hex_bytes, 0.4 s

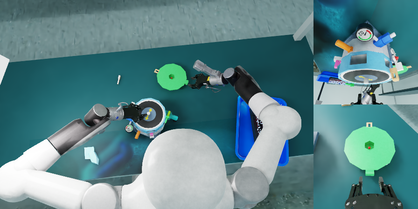R 184 1190 593, -65 71 28, 39 -1 92, 41. L -81 1046 364, 65 70 29, -41 0 91, 26. Camera 1260, -1 93 36, 100 1 0

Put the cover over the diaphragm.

7F27F78278008008006518008008008008008009D2
